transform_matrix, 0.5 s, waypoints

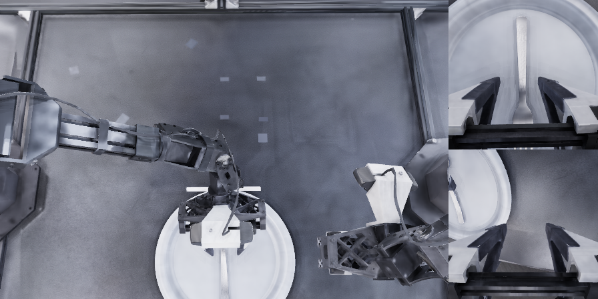R -128 -191 125, 2 26 -97, 0 -97 -26, 43. L -117 -4 37, -64 -4 -77, -3 100 -3, 43. Camera -155 -3 790, 29 0 -96, -1 -100 0
right matrix: 1.000 -0.001 0.019 -0.128 -0.006 -0.967 0.256 -0.191 0.019 -0.256 -0.967 0.125; gripper: 0.043
left matrix: -0.768 -0.034 -0.640 -0.117 -0.010 0.999 -0.041 -0.004 0.641 -0.026 -0.767 0.037; gripper: 0.043

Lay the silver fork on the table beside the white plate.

right matrix: 1.000 -0.001 0.019 -0.128 -0.006 -0.967 0.255 -0.191 0.018 -0.255 -0.967 0.125; gripper: 0.044
left matrix: -0.768 -0.037 -0.640 -0.120 -0.028 0.999 -0.024 0.002 0.640 -0.001 -0.768 0.013; gripper: 0.044
